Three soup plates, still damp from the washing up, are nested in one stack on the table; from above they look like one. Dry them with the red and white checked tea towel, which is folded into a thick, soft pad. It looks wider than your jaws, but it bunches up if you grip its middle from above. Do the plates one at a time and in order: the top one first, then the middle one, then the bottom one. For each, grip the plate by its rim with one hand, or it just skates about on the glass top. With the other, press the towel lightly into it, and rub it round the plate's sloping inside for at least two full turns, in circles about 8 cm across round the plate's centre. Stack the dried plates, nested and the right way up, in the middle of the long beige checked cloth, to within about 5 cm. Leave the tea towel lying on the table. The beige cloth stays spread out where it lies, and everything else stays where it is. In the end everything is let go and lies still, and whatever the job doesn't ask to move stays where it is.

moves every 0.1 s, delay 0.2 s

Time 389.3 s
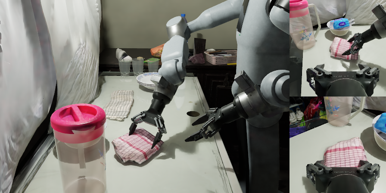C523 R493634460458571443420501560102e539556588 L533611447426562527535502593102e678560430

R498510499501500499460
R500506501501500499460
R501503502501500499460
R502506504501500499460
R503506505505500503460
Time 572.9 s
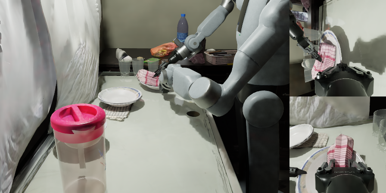C523 R509624635423561480488517598036e627513661 L519639605482550585505587450003e554587455

R503472499501499500500 L496500498
R506466499 L497500498
R506459501501499500500 L497500498
R511463500500499499500 L498500498e494495499
R515464501500499499500 L498500499e494495499
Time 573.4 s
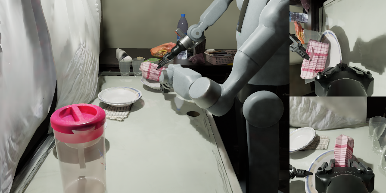C523 R514610637426564481489517598036e628496658 L519639605482550585505587450003e554586455

R516466502
R521474503501499499500 L499491499
R528481503 L498481497
R529484504501500499500 L496475497
R527488503e502473482 L494469495
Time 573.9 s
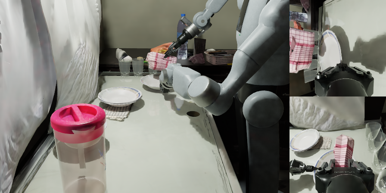C523 R526597639428567480488517598036e631476649 L519637604482551584506586449003e552585454

R524490502 L492467490
R524493502500500499500 L490464489
R517493502 L487475483501499500498
R510492501 L483485477501498500498
R509493500500499500500 L480492473500497500498
